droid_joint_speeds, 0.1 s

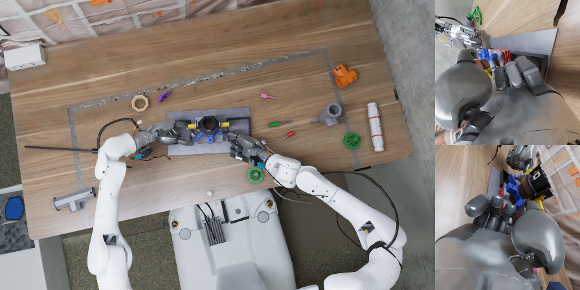R joints -42 -53 -42 -111 109 -16 -33, 534 -57 74, 51 86 0, -1 0 100, 25, tips -48 -141 238, -45 -175 237, -11 -127 172, 11 -127 167, 23 -134 139. L joints 18 31 39 -59 -14 3 -56, 535 62 95, -64 -69 -35, 66 -25 -70, 35, tips -74 142 220, -73 189 222, -32 148 127, -13 151 125, 2 166 111. Camera 290 20 1384, 16 -3 -99, -21 -98 0

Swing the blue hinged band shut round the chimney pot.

[0.00, 0.00, 0.00, 0.00, -0.01, 0.01, 0.01, 0.71, 0.000, 0.000, 0.000, 0.000, 0.000, 0.000, 0.000, 0.000, 0.000, 0.000, 0.000, 0.000, 0.000, 0.000, 0.000, 0.00, 0.00, 0.00, 0.00, 0.00, 0.00, 0.00, 0.60, 0.000, 0.000, 0.000, 0.000, 0.000, 0.000, 0.000, 0.000, 0.000, 0.000, 0.000, 0.000, 0.000, 0.000, 0.000]
